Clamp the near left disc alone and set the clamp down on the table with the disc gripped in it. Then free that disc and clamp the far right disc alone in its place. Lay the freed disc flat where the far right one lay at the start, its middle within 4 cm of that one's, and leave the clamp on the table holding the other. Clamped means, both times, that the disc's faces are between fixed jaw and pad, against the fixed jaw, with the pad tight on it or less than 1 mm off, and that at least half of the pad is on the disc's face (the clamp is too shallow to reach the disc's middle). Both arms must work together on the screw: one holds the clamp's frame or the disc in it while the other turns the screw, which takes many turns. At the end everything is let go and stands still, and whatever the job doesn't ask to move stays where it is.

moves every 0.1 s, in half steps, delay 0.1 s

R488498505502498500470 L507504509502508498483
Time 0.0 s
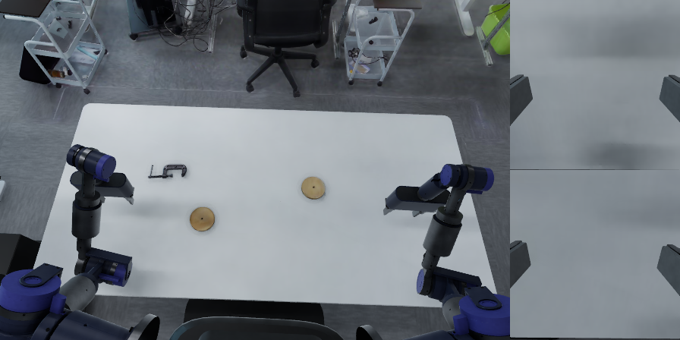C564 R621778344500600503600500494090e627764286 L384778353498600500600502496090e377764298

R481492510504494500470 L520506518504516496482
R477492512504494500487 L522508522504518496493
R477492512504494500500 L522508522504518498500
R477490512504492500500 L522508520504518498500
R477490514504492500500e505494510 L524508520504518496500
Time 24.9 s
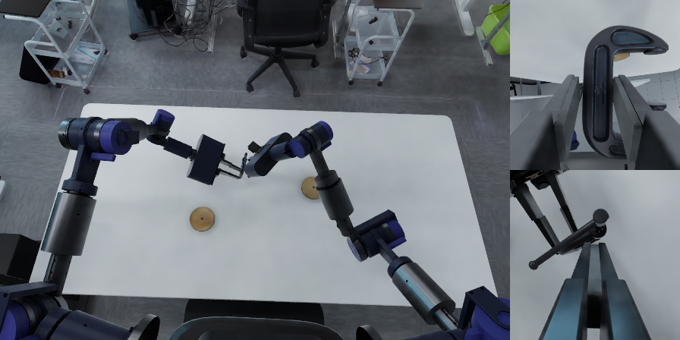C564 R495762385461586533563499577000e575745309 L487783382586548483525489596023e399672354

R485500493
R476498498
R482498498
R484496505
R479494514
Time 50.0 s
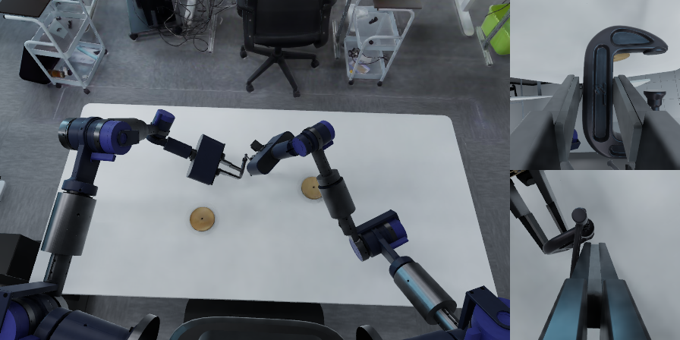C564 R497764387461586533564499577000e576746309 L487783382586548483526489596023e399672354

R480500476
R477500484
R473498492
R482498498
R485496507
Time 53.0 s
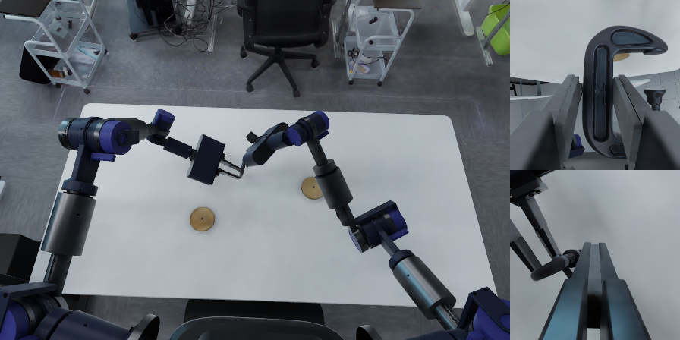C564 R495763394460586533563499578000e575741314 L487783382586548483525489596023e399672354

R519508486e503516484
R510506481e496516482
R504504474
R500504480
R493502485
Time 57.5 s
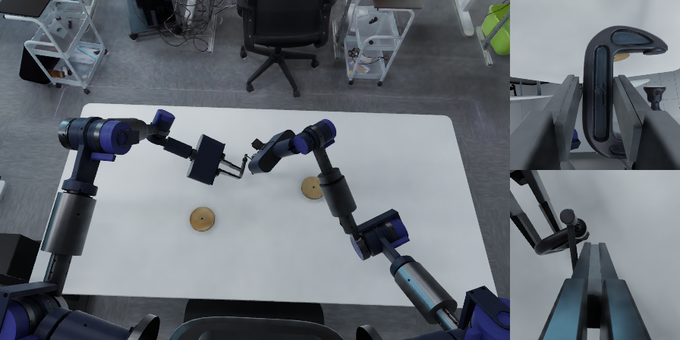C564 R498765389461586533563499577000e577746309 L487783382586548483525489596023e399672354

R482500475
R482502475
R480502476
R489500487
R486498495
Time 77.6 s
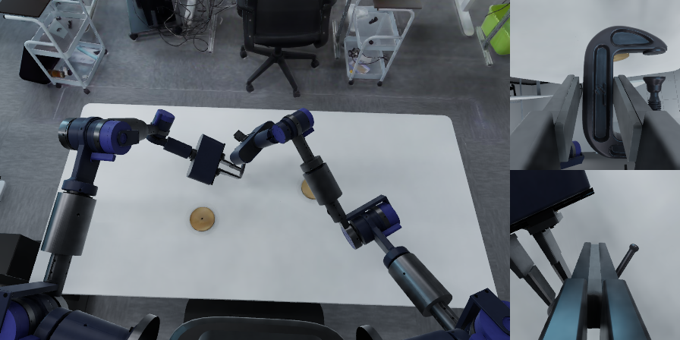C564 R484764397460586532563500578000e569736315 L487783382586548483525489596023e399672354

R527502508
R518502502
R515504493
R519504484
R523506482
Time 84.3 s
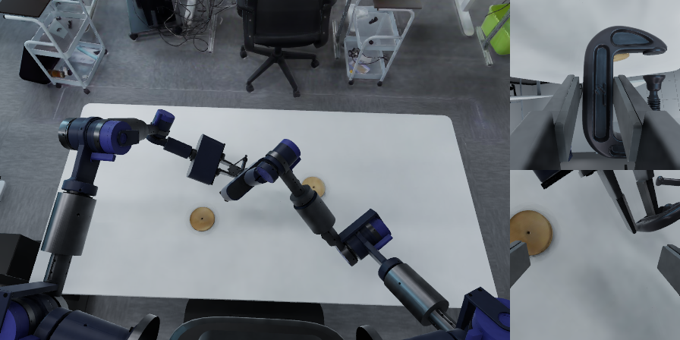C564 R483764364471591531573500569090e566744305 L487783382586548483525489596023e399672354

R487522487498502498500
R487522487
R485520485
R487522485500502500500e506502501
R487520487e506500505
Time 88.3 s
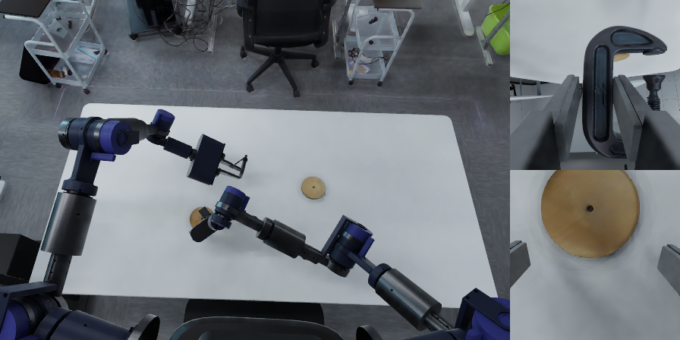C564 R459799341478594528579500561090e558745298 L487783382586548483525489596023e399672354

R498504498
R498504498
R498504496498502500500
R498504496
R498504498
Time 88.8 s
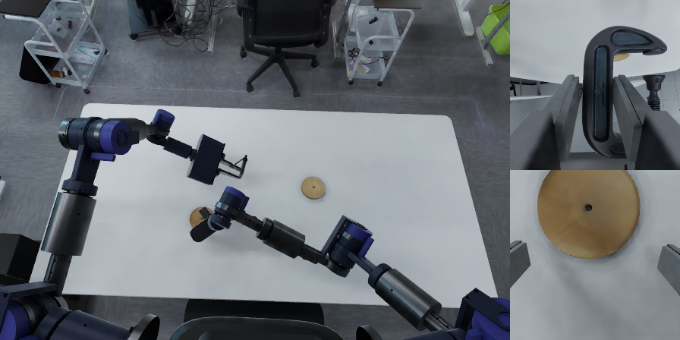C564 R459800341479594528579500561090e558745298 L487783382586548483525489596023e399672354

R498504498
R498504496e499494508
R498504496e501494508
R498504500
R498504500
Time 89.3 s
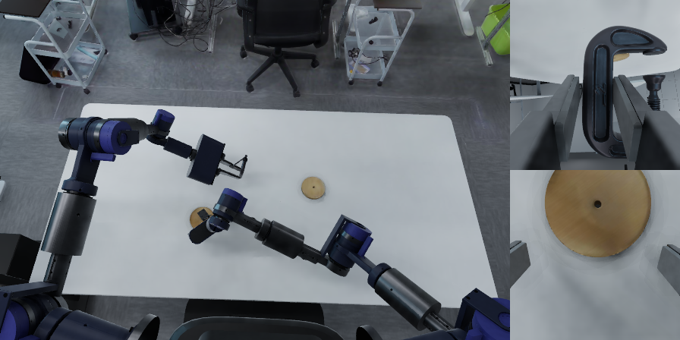C564 R458801340478594527579501561090e557745298 L487783382586548483525489596023e399672354

R498502498
hold
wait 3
R500506500
R500510500
R500514500
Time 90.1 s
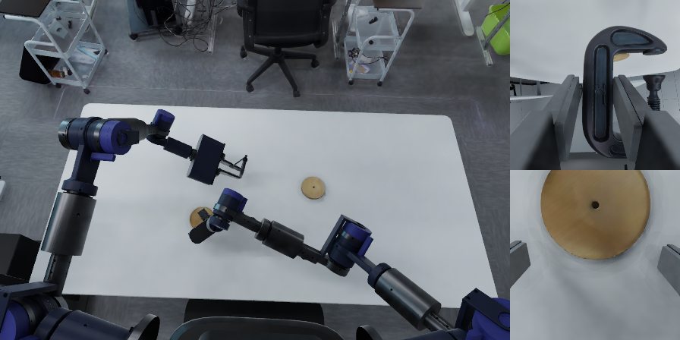C564 R458802341479594527580501561090e557745298 L487783382586548483525489596023e399672354

R500518500
R500516500
R500514500
R500512502
R498510504
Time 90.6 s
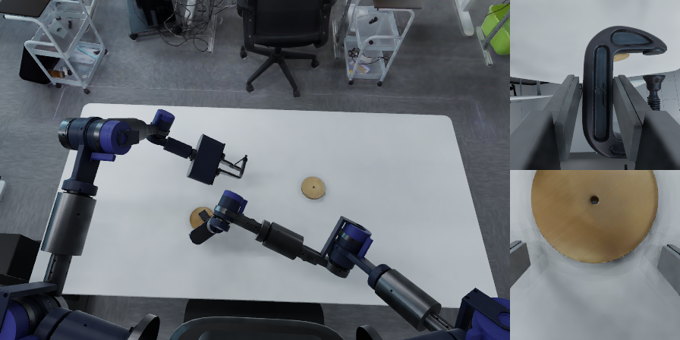C564 R458806341479594527580501560090e558746297 L487783382586548483525489596023e399672354

R495510506
R496506504
R494502505
R495500506
R495500506
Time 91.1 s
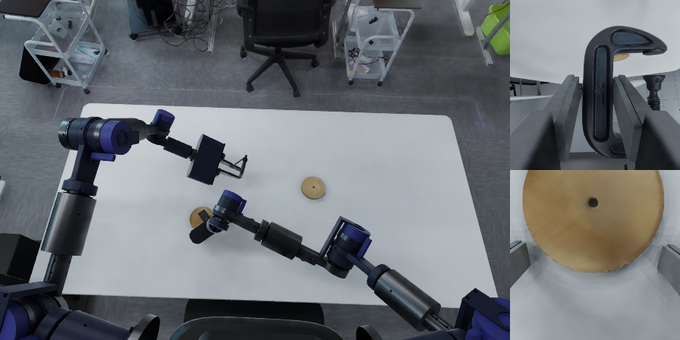C564 R457808342479594527580500560090e557745297 L487783382586548483525489596023e399672354

R495500506
R495500506e493488509
R496500504
R497498506
R496500504
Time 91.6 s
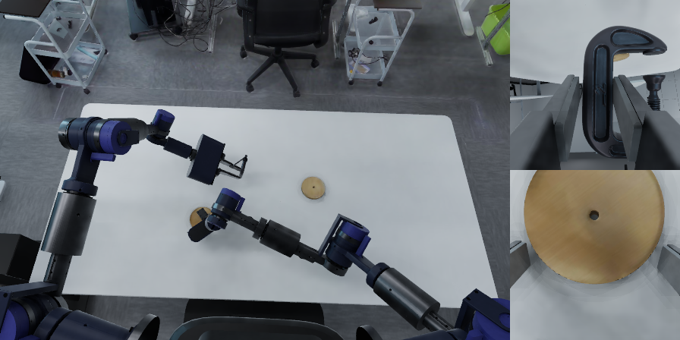C564 R456808343479594527580500560090e556744298 L487783382586548483525489596023e399672354

R496500504
R496500504
R496500504
R496500504
R496500504
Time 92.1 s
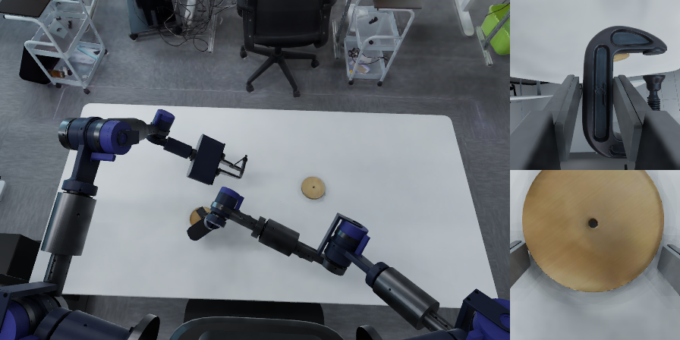C564 R455809345479594527580500560090e555743299 L487783382586548483525489596023e399672354

R496498504
R496498502
R496500502
R496500504
hold
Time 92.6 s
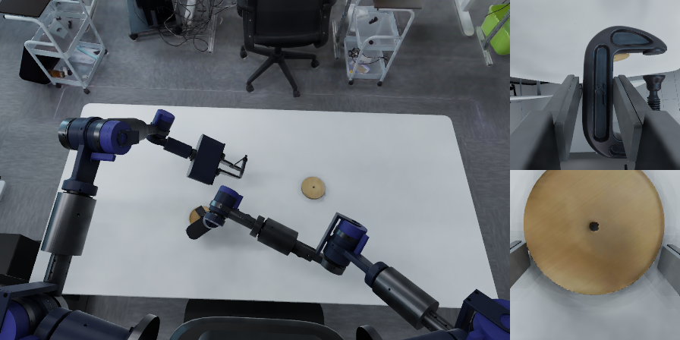C564 R454809345479594527580500560090e554742299 L487783382586548483525489596023e399672354

hold
hold
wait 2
R500500500500500498460
R500500500500500498460
R500500500500500500460
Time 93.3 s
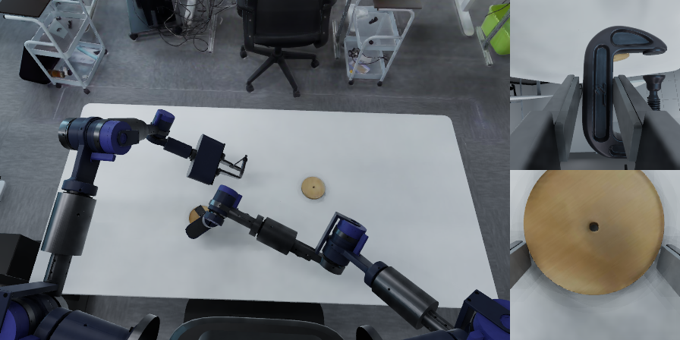C564 R454809346479594527580500560089e553741299 L487783382586548483525489596023e399672354

R502500500500500500460
R500500500500500500460
hold
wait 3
R504488502
R506478501
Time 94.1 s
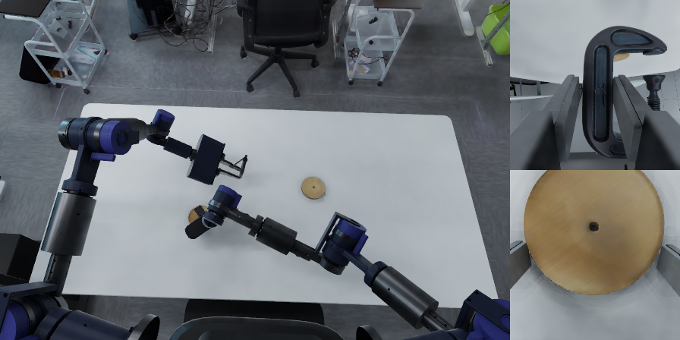C564 R454808345479594527580500561089e554741299 L487783382586548483525489596023e399672354

R506476499
R510476501
R514476503500498500490
R508484501
R512490501502494500490
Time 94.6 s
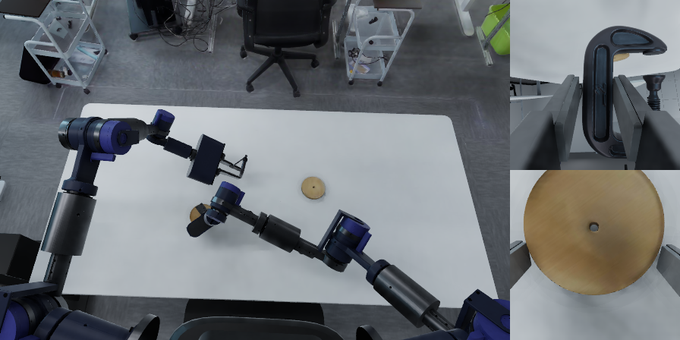C564 R456802346479594527579500561089e556741301 L487783382586548483525489596023e399672354

R522490502502488500490
R518494504502492498490
R518496502502492498490
R522496502502488500490
R528496504502486500490
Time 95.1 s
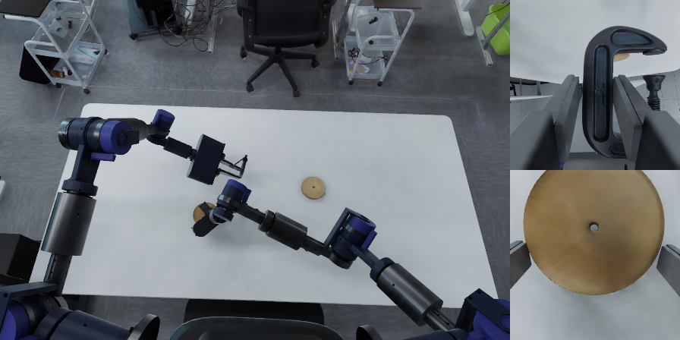C564 R460799346476593527573499569089e561743303 L487783382586548483525489596023e399672354

R530498503500486500490
R524496504500488500490e526516500
R526496504502488498490e524516498
R528498502502486500490
R528496504502486500490
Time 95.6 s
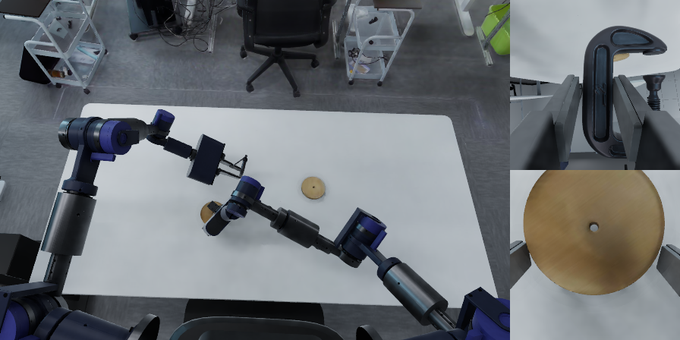C564 R468798347474593525563497578089e569747305 L487783382586548483525489596023e399672354

R528498504502486498490
R524496504502488500490
R526496504502488500490
R528496504502486500490
R528496504502486500490
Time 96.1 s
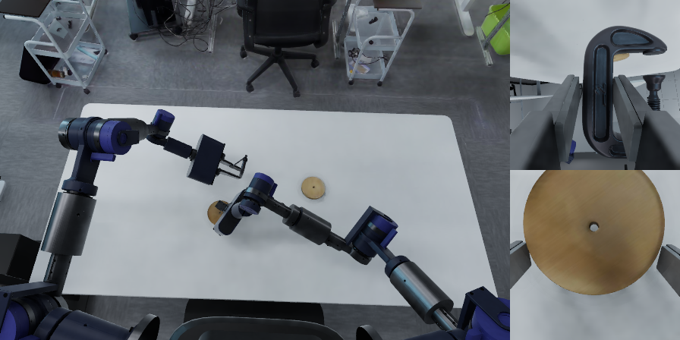C564 R474797348471593523552495585089e577749307 L487783382586548483525489596023e399672354

R528496504502486498490
R526496502500488498490e520510496
R526496502500488500490e521514492
R526498502502488500490
R528498504502486500490
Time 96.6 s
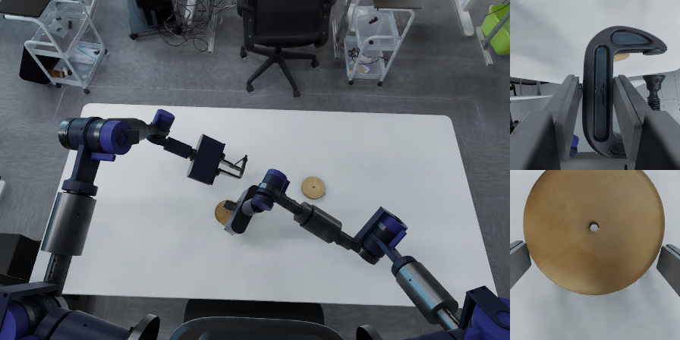C564 R481796349469593521541493591089e584751308 L487783382586548483525489596023e399672354

R528496504502486500490
R526496504502488500490
R526496504502488498490
R526496504502486498490e522506498
R528496504502486500490e524508496
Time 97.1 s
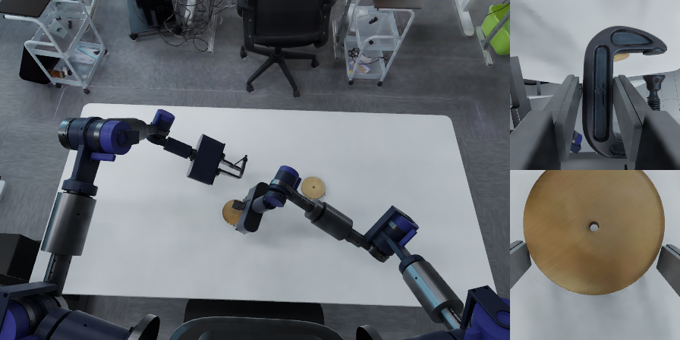C564 R487795349467593519530492595089e591751310 L487783382586548483525489596023e399672354

R528496502500486500490
R526496502500488500490
R526496504502488500490
R528496504502486500490
R524496504502488500490
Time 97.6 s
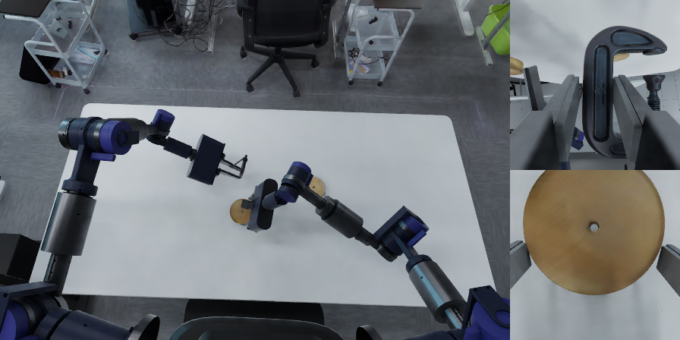C564 R495793350465592515516490598089e598752310 L487783382586548483525489596023e399672354

R524496504502488498490 L501500490502504500490
R526496502502486498490e518504496 L504500476502508500490
R516498503502492500490e511506493 L503498484
R516498501500492500490 L503498484500506498490
R524496502500488500490 L504500476500508498490
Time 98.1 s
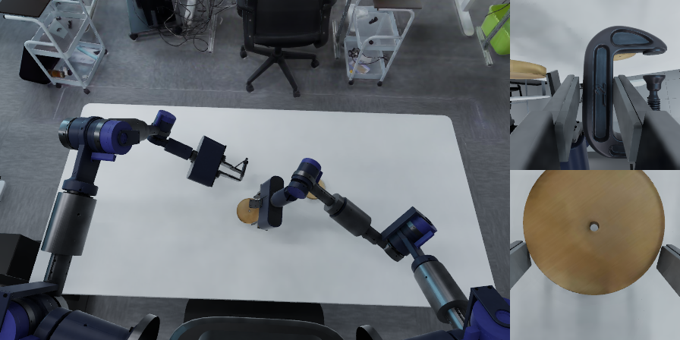C564 R500793351464592513507488599089e603752310 L487783379585548480529488595023e399671354

R528496504502486500490 L503500470500508500490
R528494504502486500490 L504500472500508500490
R526496504502488500490 L504500476500508500490
R526496504502488500490 L504500476500508500490
R528496504502486498490 L504500472500508500490
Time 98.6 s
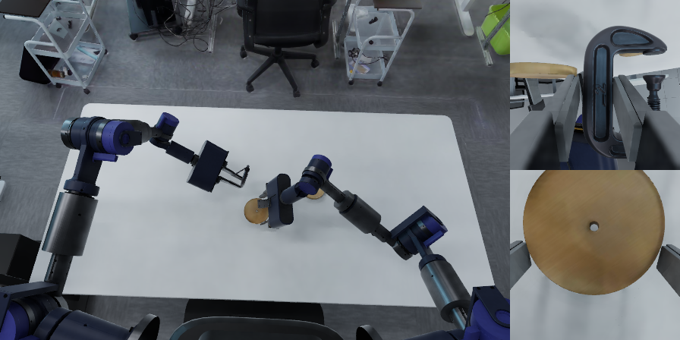C564 R507792351463592510493487599089e610751311 L488783372584548474536488592023e401671353

R528496504502486498490 L503500470500508498490
R528494504502486500490e520502496 L506500471500508498490
R524496502502488500490e516504495 L504500476500508500490
R524496502500488500490 L504500474500508500490
R526494502502486500490 L504500472500508500490
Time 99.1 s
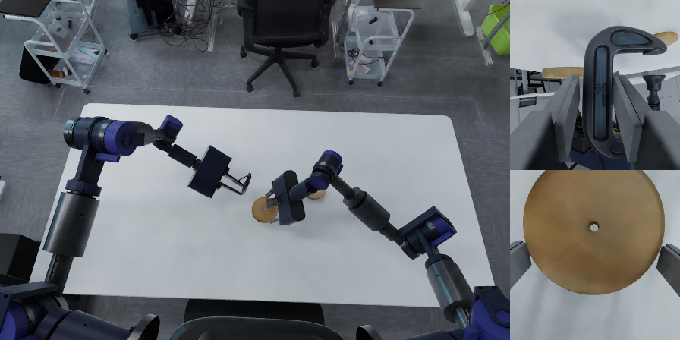C564 R514790352462592507480485597089e615751312 L489783365582547468543487590023e403670353

R528496504502488500490 L504500472500508500490
R526496504502488498490 L504500474500508500490
R524496504502488498490 L504500476500506498490
R520496504502488500490 L502500478500506498490
R518496504500490500490 L502500482500506500490
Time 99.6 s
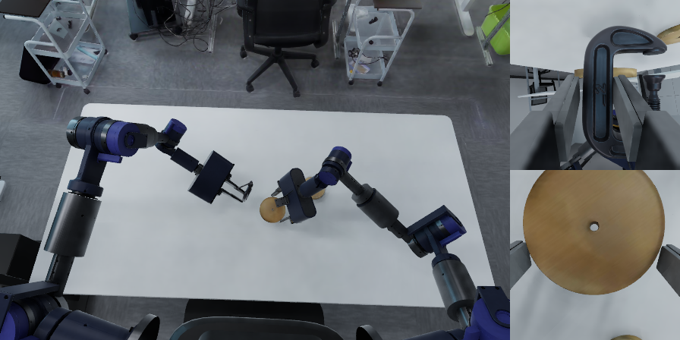C564 R520789353463593504470484594089e620749313 L490783359580546463548487587023e404670353

R516496505500490500490 L503500484
R512496503502492500490 L503500486500504500490
R502496504e494504497 L501500488
R493498507e484506497 L501500486500504500490
R488498505 L501500488
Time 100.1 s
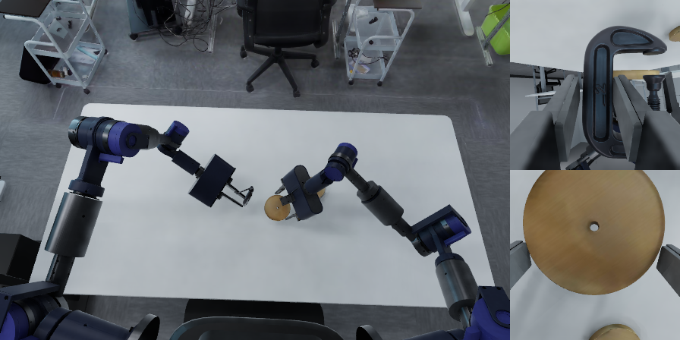C564 R523788354463593503464482592089e622748313 L490783355579547460551487585023e405669353

R490498505500498500490 L503498490500504500490
R492498505 L501500492
R492498505 L501500490500504500490
R492498503 L501500492
R494498503 L501500492
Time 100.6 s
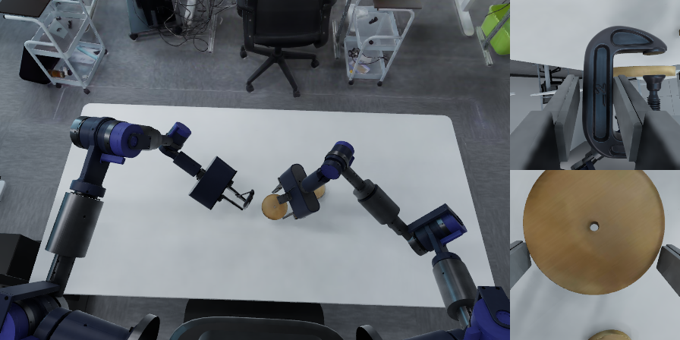C564 R521788355463593503463483591089e620748314 L491783352577547457554487583023e407669353

R496500504 L499500494
R496500504 L501500494500502498490
R494498503e486506495 L502500496
R494498503500498500490e484508495 L500500496
R494500501 L499500494500502500490
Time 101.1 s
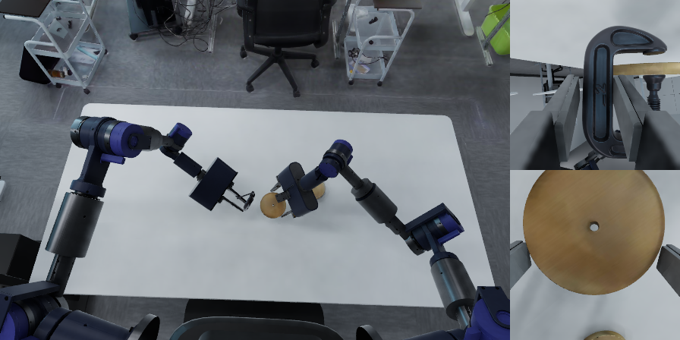C564 R519787356463593503463482591089e617748314 L491782350577546456555486583023e407669353

L501500494
R496500502 L502500496
R496500502 L502500496500502500490
R496498502 L499500494
R496498502 L499500494
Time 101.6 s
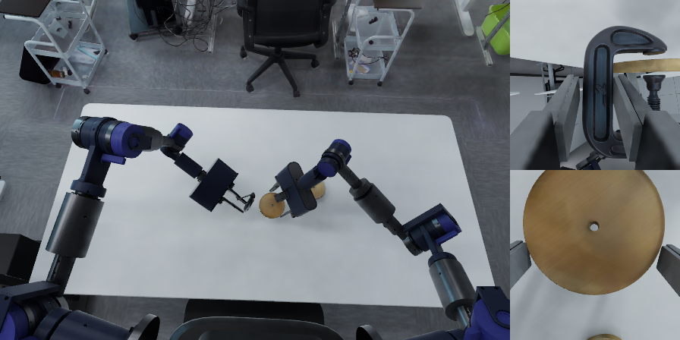C564 R519787357463593502462483591089e616749314 L491782349577546455556487582023e407669352

R494498503 L502500496
R496500502 L502500496500502500490
Re490506495
Re492506495
hold
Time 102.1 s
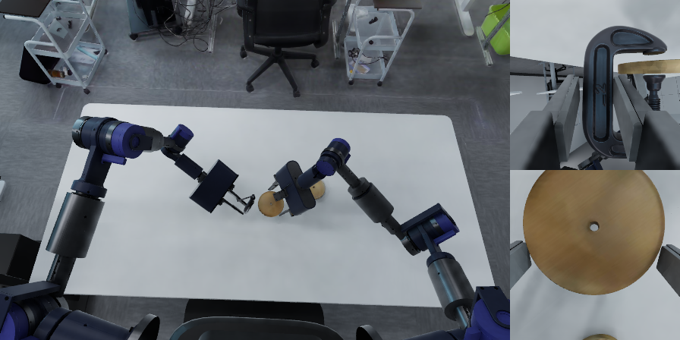C564 R518787357463593503462482591089e615749314 L491782348576546454557487581023e408669352

hold
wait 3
R498500502
R496500502
R496500502
R496500502
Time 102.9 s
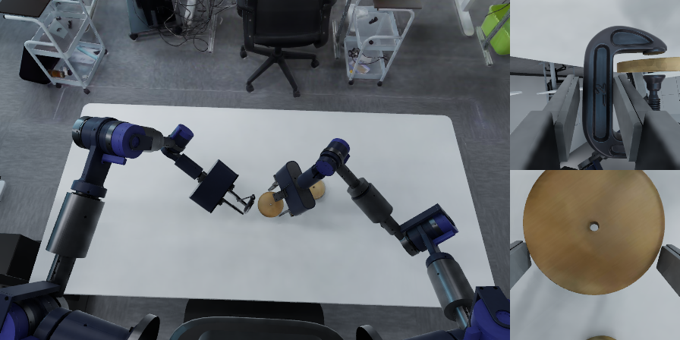C564 R517787357463593502462483591089e614749314 L491782348576546454557487581023e408669352

R496498502
R494498503
R494500503
R494500503
R496498502
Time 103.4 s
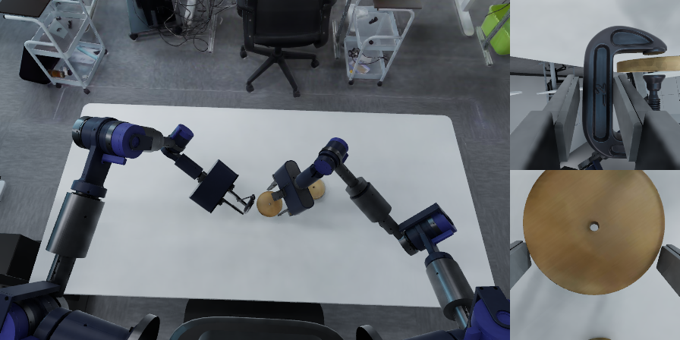C564 R516787358463593502462483591089e613749314 L491782348576546454557487581023e408669352

R496498502e486506495
Re487506493
hold
hold
hold
